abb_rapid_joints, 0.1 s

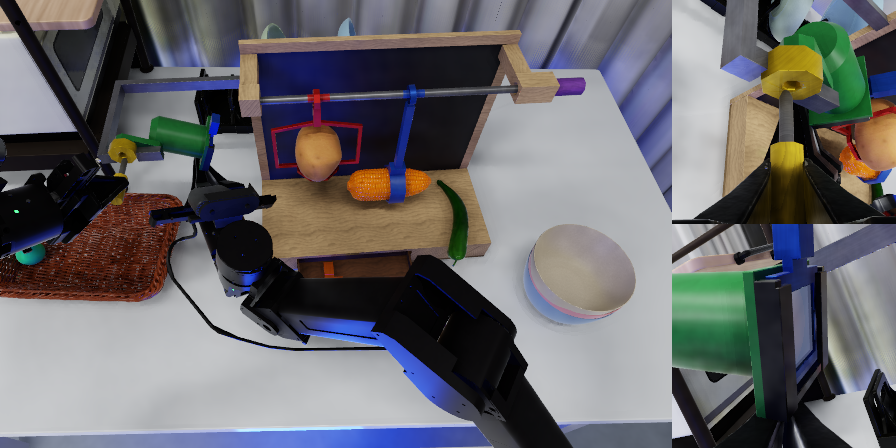R joints 57 134 86 62 31 16, 422 164 205, 90 40 20, 44 -80 -40, 0. L joints 2 62 62 -34 28 -37, 329 232 269, 74 -45 -50, 6 -70 71, 15. Camera -4 -4 699, 55 -4 -84, -3 -100 3
T_ROB_R: MoveAbsJ [56.5,133.5,86.2,61.8,31.5,16.4], vmax, fine, tool0;
T_ROB_R: g_MoveTo 0.0;
T_ROB_L: MoveAbsJ [2.1,61.8,62.1,-34.1,27.9,-37.0], vmax, fine, tool0;
T_ROB_L: g_MoveTo 14.6;

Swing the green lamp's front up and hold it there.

T_ROB_R: MoveAbsJ [56.4,132.1,85.9,61.0,32.9,16.3], vmax, fine, tool0;
T_ROB_R: g_MoveTo 0.4;
T_ROB_L: MoveAbsJ [2.1,63.0,62.8,-32.3,27.5,-36.8], vmax, fine, tool0;
T_ROB_L: g_MoveTo 0.0;
